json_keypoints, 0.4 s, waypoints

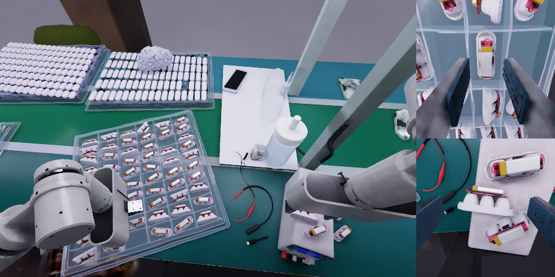R 362 -161 173, 8 -1 -100, -16 -99 0, 78. L 363 293 55, -1 1 -100, -96 -29 0, 31. Camera 254 66 635, 56 1 -83, 1 -100 -1
{"right": {"points": [352.3, -159.4, 292.4, 370.0, -112.4, 173.0, 353.9, -209.0, 172.7]}, "left": {"points": [363.3, 292.2, 174.5, 338.5, 285.5, 54.6, 386.8, 300.3, 54.4]}}

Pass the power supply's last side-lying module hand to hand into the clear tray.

{"right": {"points": [355.0, -159.7, 271.5, 366.8, -128.2, 151.8, 356.8, -192.4, 151.6]}, "left": {"points": [364.0, 293.1, 198.5, 339.6, 285.7, 78.6, 387.3, 300.5, 78.3]}}
